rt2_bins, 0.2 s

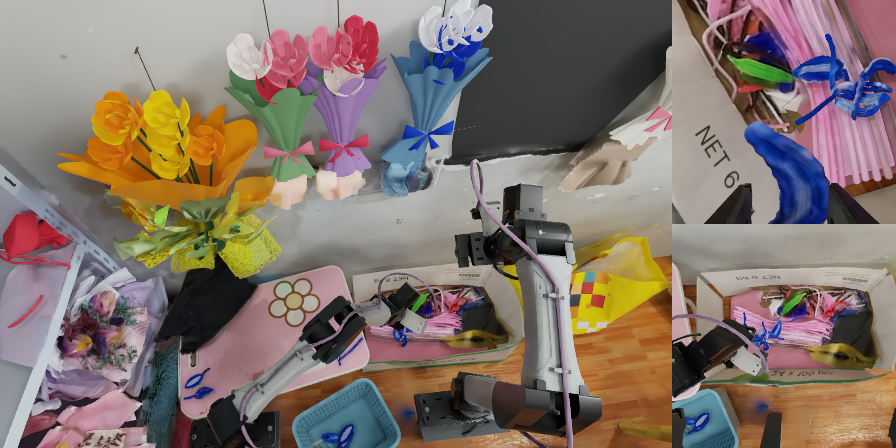R 272 -324 771, 44 -1 -90, -2 -100 0, 90. L 322 -227 282, 26 -39 -89, -74 52 -44, 33. Camera -93 12 1455, 57 -3 -82, -10 -99 -3

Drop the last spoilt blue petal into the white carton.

0 128 128 128 128 128 128 0 128 128 128 128 128 127 255
